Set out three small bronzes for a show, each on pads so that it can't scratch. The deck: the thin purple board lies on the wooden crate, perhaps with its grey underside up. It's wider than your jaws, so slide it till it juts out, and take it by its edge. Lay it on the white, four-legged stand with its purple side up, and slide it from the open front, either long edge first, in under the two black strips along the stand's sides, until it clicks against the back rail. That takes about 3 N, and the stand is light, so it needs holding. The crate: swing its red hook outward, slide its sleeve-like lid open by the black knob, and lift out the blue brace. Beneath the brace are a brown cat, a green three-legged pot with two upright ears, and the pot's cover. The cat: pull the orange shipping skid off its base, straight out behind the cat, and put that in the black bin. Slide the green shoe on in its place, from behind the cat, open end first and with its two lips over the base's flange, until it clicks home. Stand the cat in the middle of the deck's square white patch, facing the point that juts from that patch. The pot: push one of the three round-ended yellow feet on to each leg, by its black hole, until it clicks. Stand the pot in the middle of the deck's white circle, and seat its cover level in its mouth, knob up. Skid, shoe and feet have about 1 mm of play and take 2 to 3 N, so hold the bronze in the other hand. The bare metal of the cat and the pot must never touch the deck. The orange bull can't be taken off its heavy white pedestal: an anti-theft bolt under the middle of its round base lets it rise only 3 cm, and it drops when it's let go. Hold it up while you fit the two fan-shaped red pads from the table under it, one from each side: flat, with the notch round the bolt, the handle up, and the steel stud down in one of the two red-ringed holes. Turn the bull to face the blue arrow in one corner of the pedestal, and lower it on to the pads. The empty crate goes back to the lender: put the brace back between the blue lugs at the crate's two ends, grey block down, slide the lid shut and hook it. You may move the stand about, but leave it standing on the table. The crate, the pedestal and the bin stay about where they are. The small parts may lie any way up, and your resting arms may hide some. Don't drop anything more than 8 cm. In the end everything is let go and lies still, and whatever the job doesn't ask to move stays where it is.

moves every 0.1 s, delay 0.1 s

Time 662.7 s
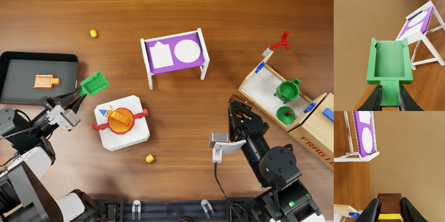C573 R541665302466516592502402518024 L445678317571503570551567446018

L531500512499507496490
L526500512499505497490
L527500513501505499490
L530497514505507502490
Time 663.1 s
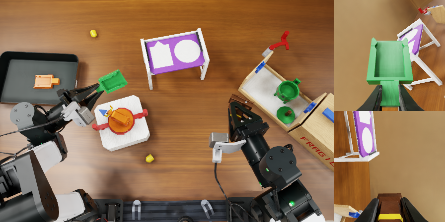C573 R541665302466516592502402518024 L457676319579500561543571444018

L527499513505506502490
L528500512507506503490
L532500512509506504490
L532501512508506504490
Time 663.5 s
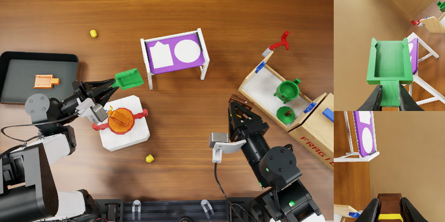C573 R541665302465516592502402518024 L469673321586497550533578447018

L533502512509506504490
L535503512510507505490
L530505511508506504490
L531505510509506505490
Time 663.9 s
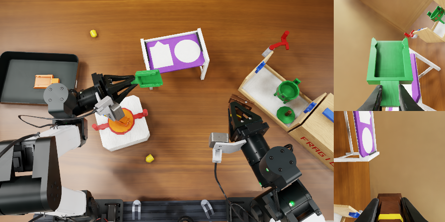C573 R541665302465516592502402518024 L482671322592496538523585453018

L534506509510507505490
L531506509509506505490
L532507509510506505490
L535507508511507506490
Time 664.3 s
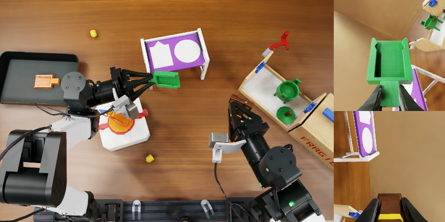C573 R541665302465516592502402518024 L493670322596497526513591461018

L531508508509506505490
L532508507511506505490
L535509507512507506490
L531510506510506505490
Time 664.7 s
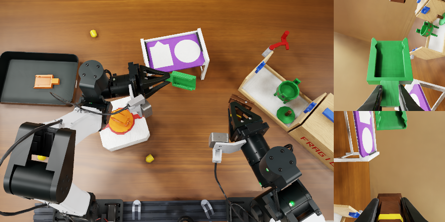C573 R541665302465516592502402518024 L504669322599500515504595471018

L529509504510504504490
L527510504507503504490
L527511503505502504490
L517511505504500503490
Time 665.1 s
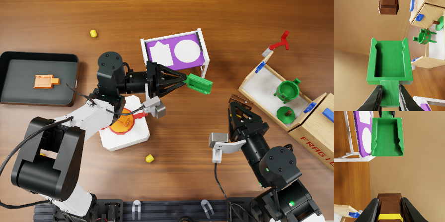C573 R541665302465516592502402518024 L515669321600503506498598481018

L511508504
L509507503500498501490
L510504501
L510502501499499500490
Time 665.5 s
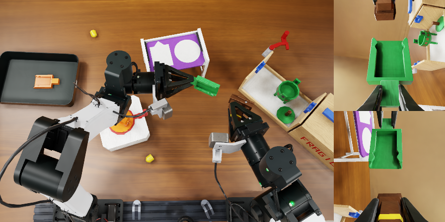C573 R541665302465516592502402518024 L518669320600504504497599485018

L508501501
L507499501
L507498501500498499490
L507496500
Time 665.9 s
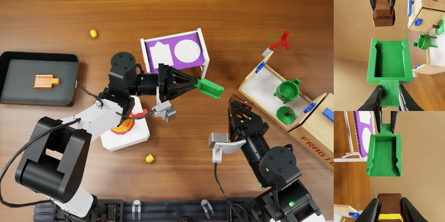C573 R541665302465516592502402518024 L521669318600504503497599486018

L505497501
L503499503
L502499504498498500490
L501500504498498500490
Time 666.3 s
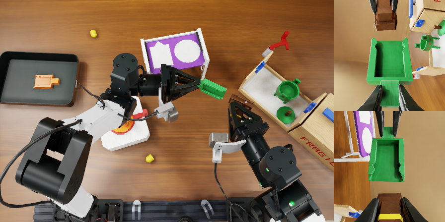C573 R541665302465516592502402518024 L522668318600503503497599487018

L501500504498498500490
L501500504498498500490
L501500503
L501500503
L501500502
hold
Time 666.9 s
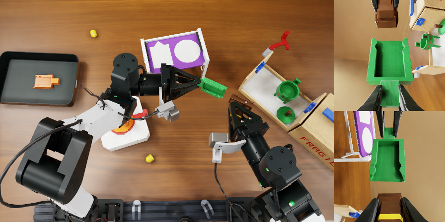C573 R541665302465516592502402518024 L522668318600503504497599486018

hold
hold
hold
L501501499499500500507
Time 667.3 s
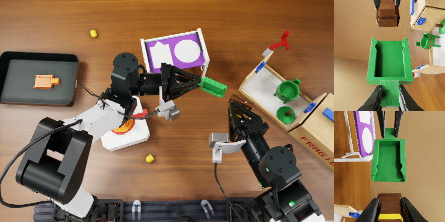C573 R541665302465516592502402518024 L522668318600503505497599486018

L502501498
L504500496498500499500
L505500495498501498500
L504502495497501499500
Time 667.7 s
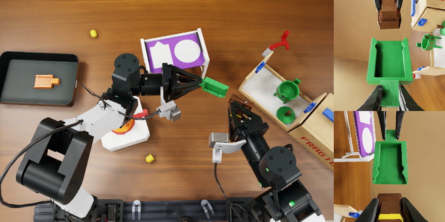C573 R541665302465516592502402518024 L523667318600502504499599486018

L504506494495500500500
L504507494495500500500
L503507494495500500500
L500509496495500501500
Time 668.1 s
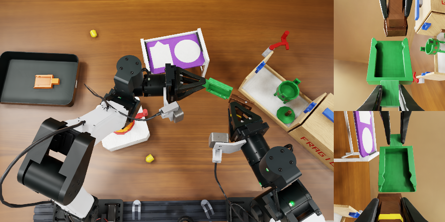C573 R541665302465516592502402518024 L525665316600500503500599485018

L499510497496500501500
L499510497497500501500
L498510497497500501500
L498511497497500501500
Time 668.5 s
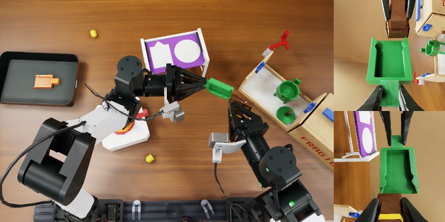C573 R541665302465516592502402518024 L526665316600500503501599484018

L499511497497500501500
L499508498
L500506500
L500505500
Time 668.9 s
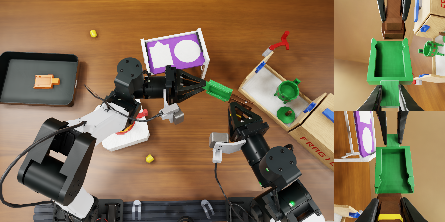C573 R541665302465516592502402518024 L525666315600500503500598482018

L500504500
L500502500
hold
hold
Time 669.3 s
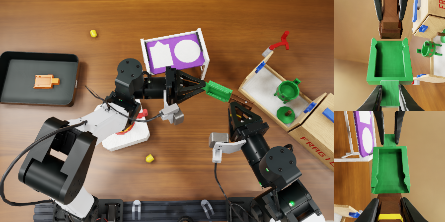C573 R541665302465516592502402518024 L525667315600501503500598481018

hold
L502499500
L504497499501500500500
L505497498
L505497497501501500500
L503497499
L502496500
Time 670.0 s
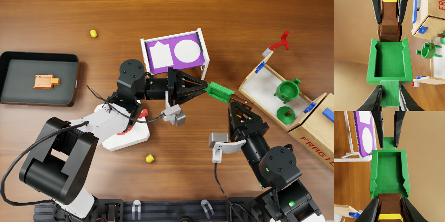C573 R541665302465516592502402518024 L527667315600501502500598481018

L502496500
L502496500
L502498499
L501499499
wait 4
L503499498
L505499497
L507498497
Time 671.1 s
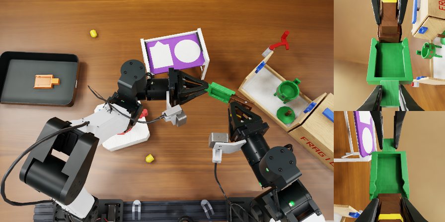C573 R541665302465516592502402518024 L527667314600501502500598481018

L507498496
L509498496501502499500
L510498495
L512497495500503499500
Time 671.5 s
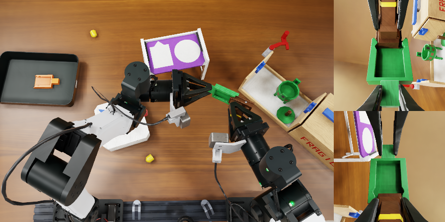C573 R541665302465517592502402518024 L530668313600501502500598482018

L513496495500503499500
L513496494500503499500
L512496495
L511495495
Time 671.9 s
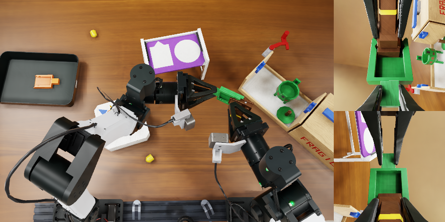C573 R541666301465517592501402519024 L533668312600501501500598482018

R500498501 L512495495
R497498500501499501490 L511495493500504499500
R495498499501497501490 L511495491500505499500
R493499498500496501490 L510496489500506499500
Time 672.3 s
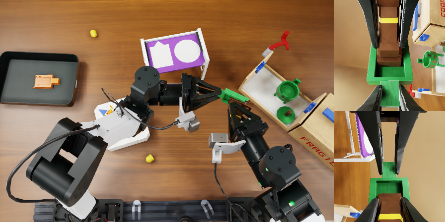C573 R541666301465517592501402519024 L535667310600500501500598482018

R493499498500496501490 L510496488501506499500
R492499498500495501490 L511495486501507499500
R490500497500494501490 L512495483501508499500
R489500496500494501490 L512495482501509499500
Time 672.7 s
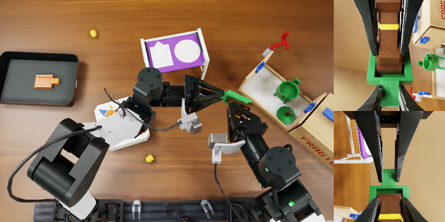C573 R540666301464517592501402519024 L537667309600500500500598482018

R490500497500494501490 L511495482501509499500
R490500497500494501490 L511495482501509499500
R490500497500494501490 L511495482501509499500
R492500498500495501490 L509495486501508500500
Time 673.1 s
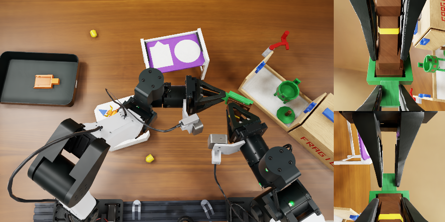C573 R540666301463517592501402519024 L538667308600500499500598482018

R494500498500496500490 L508496489501506500500
R496500499500498500490 L507495491501505499500
R497499499 L506495493501504499500
R499499501500500501490 L505496495501503499500
R502499502500501500490 L504496498501502499500
R503499502 L503497499
R502499502 L503497499
R501498501 L503496499
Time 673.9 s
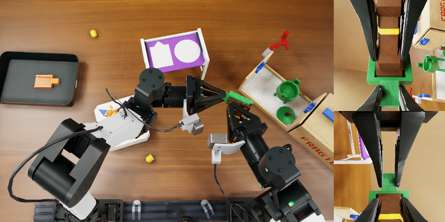C573 R540666301464517592501402519024 L538667308600500499500598481018

R501498501 L503496499
R501498501 L503496499
R501498501 L503497499
R501498501 L503496499
L503496499
L502497498
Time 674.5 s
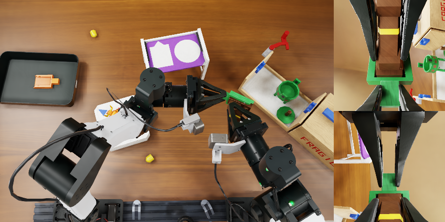C573 R540666301464517592501402519024 L538667308600500499500598482018

L501497498
R499498500 L501497498
R499498500 L501497498
R499498500 L501497498
R498498500 L501497498
R498499500 L500498498
L500498498
L500499498
L500498498
L500499498
L500499498
R500500500500500500520 L500499498500501500490
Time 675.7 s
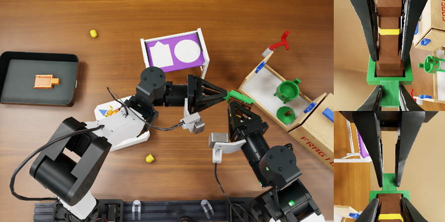C573 R541665302465517592501402519024 L539667309600500499500598482018

R500500500500500500520 L500499498
R500500500500501500515
R502501500 L498499506500496500490
R503502500 L497499509500495500490
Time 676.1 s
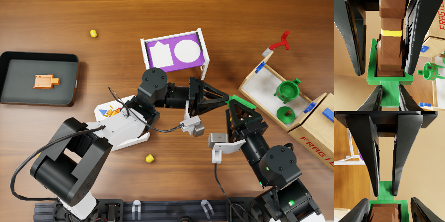C573 R540665301463516591501402518043 L539667306600500493499598482018

R503502500 L497499509500495500490
R504496495501502501500 L497499510500495500490
R504490490502501502500 L498500509500495500490
R507489484 L499500507500496500490
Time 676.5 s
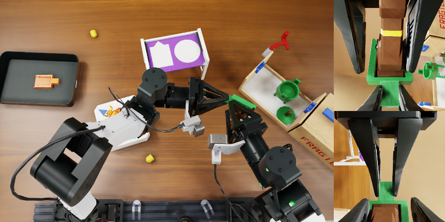C573 R539665301463516591501402518043 L539667306600500494499598482018

R509491482 L499500506
R509494484 L499500505
R507495490 L498500504
R507498492500502501500 L498500504
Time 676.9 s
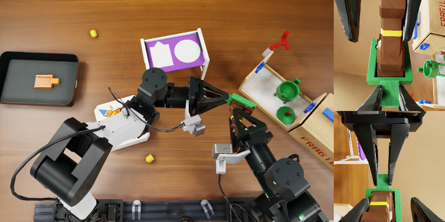C573 R541662295462515591501401516043 L539667307600500496499598482018

R507501492 L498500503
R507500491499502501500 L499501503
R507500492 L499501502
R507500492 L499501501
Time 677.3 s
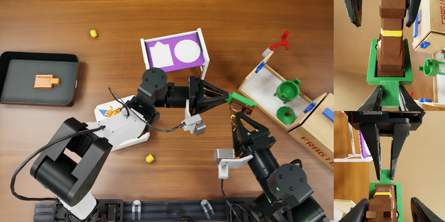C573 R542663292462516591500401517043 L539667307600500497500598482018

R507501492499502501500 L499500501
R505501494
R505500497
R504500499
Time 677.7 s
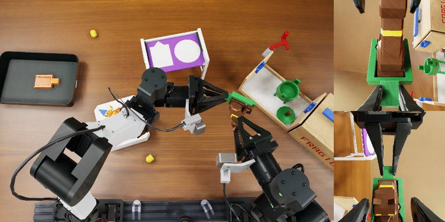C573 R543663290462516591500402518043 L539667308600500498500598482018

R504500500
R503501500
R503501499
R503501499
R502500500
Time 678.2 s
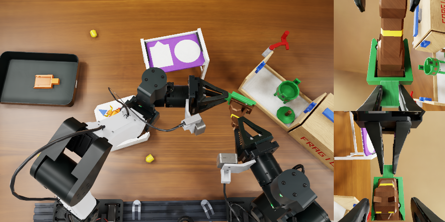C573 R544663290463516591501402518043 L539667308600500498500598482017

hold
hold
hold
hold
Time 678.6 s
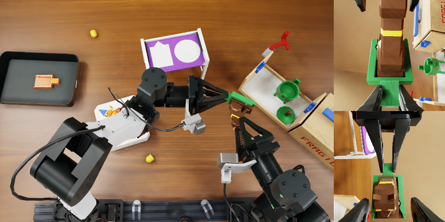C573 R544663290463516592502402518043 L539667308600500498500598482017

hold
R501508502498501501540 L497505500498499500490
R501515504496503501540 L495510499495497500490
R504521508494507504527 L493512501492494499490
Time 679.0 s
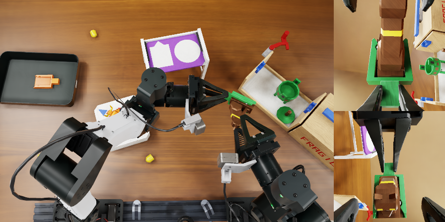C573 R544663290464516592503402518073 L539666308600499498501598483017

R507526512492512506509 L492514503488492498490
R510528514491516510500 L494512504486489496490
R514526514491518512500 L496515503483488495490
R518524514491521514500 L495518505480486495490
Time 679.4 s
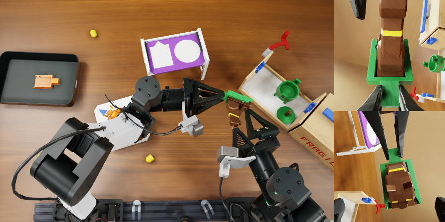C573 R547666293473518594513403522091 L536666308600493506508597479017

R518523513492521515500 L493520509479484495490
R521523514492522516500 L493519509479484494490
R524523513493523515500 L493517511479483493490
R523516513494523517500 L492517512479483493490
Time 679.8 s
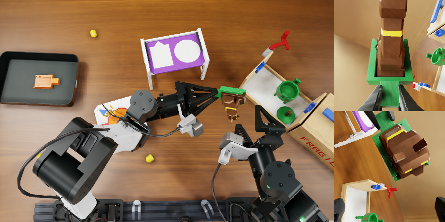C573 R552669296489521597533409524091 L533668311597487523520592467017

R523510513496523518500 L490517512480482493490
R522509513496523519500 L489516512481482493490
R522507512497523520500 L489516512481482493490
R522507512497523520500 L488506511483482491490
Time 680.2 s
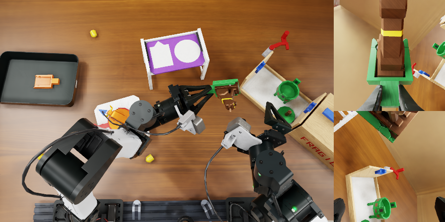C573 R558673300507527596552417520091 L530670314590485541534584457017

R522507511497523521500 L486496510486482488490
R521508512497523521500 L485496510486482488490
R519508511498523521500 L485499510486482489490
R516510511497520521500 L484501509485482490490
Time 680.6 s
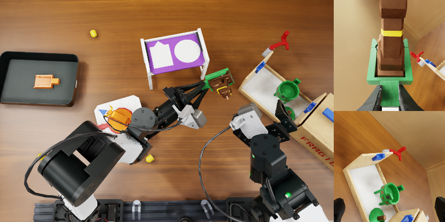C573 R565675304524535591570429509091 L526671318579485559549573453017

R514511511497519522500 L484501509485482490490
R514510511497519522500 L486493511487482488490
R512510511497518522500 L488487513489482486490
R512510511497518522500 L488488512489482486490
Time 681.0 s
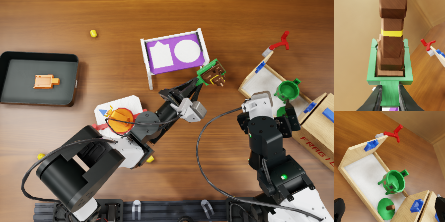C573 R570678307536545582582443495091 L522673322566489574563562453017

R512510511498518522500 L488488512489482486490
R512511511498519521500 L488487512489482485490
R512512511497519521500 L488486511490482485490
R512513512497519521500 L488486511490482485490
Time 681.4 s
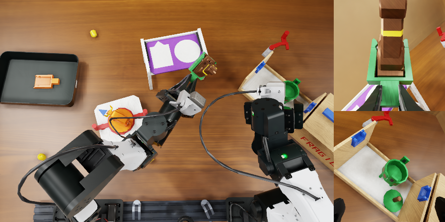C573 R576681311543557570589459479091 L518675326551496586576549458017

R512512512498519521500 L488487510490482485490
R511512511497519521500 L488486510490482485490
R511513511497518521500 L488485509491483484490
R511513512497519521500 L488484509491483484490
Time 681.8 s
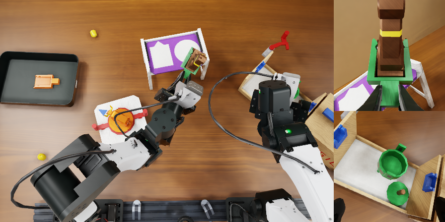C573 R581684314546568557588473461091 L514677330533506594587537467017

R511514511497519521500 L489484508492483484490
R510514511497519521500 L486484511492481484490
R510514511497519521500 L482483514492480484490
R509515511497517519500 L481483514493480483490
